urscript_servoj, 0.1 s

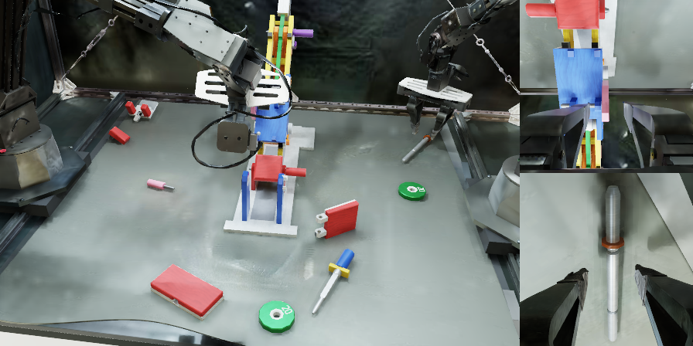R joints -63 5 37 -3 46 61, 277 -330 31, 2 -1 -100, -53 -85 0, 32. L joints -14 21 -3 45 88 67, 60 34 187, 71 1 -71, -1 100 0, 32. Camera -745 -87 587, 82 11 -56, 13 -99 0
servoj([-1.1083, 0.0881, 0.6487, -0.0516, 0.8041, 1.0610]) # right
rq_move(131) # right
servoj([-0.2367, 0.3695, -0.0573, 0.7803, 1.5346, 1.1739]) # left
rq_move(131) # left

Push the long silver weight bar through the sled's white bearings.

servoj([-1.1082, 0.1038, 0.6541, -0.0550, 0.7834, 1.0667]) # right
rq_move(132) # right
rq_move(125) # left
